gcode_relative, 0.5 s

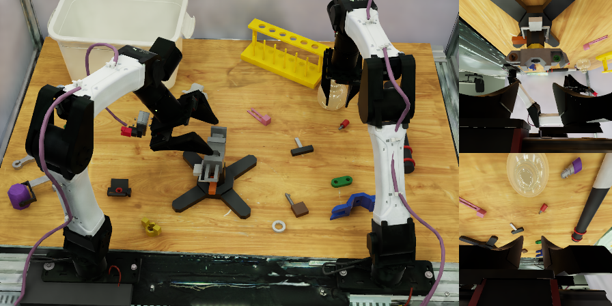R 424 -231 113, 8 0 -100, -11 -99 -1, 38. L 243 74 176, -5 -50 -86, 100 -10 0, 79. Camera -668 0 1199, 64 2 -77, 3 -100 0

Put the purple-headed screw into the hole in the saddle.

T1 G91 G1 X27.5 Y-23.2 Z-8.5 A-2.6 B-4.1 C-18.5 S38.6
